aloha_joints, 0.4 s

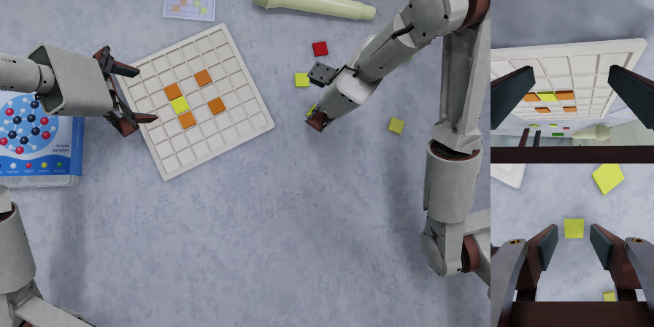R joints 131 -92 -105 -90 12 129 -32, 434 -187 28, 0 1 -100, 79 -62 0, 40. L joints -98 -114 106 -112 -2 109 -127, 476 121 6, 15 -45 -88, 95 32 0, 78. Camera 286 -12 587, 11 -7 -99, -5 -100 6
[-1.705, -1.986, 1.845, -1.957, -0.040, 1.910, -2.218, 1.00, 2.295, -1.600, -1.834, -1.564, 0.206, 2.258, -0.554, 0.51]

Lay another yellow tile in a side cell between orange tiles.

[-1.702, -1.985, 1.849, -1.955, -0.033, 1.911, -2.221, 1.00, 2.280, -1.596, -1.840, -1.556, 0.205, 2.236, -0.555, 0.51]
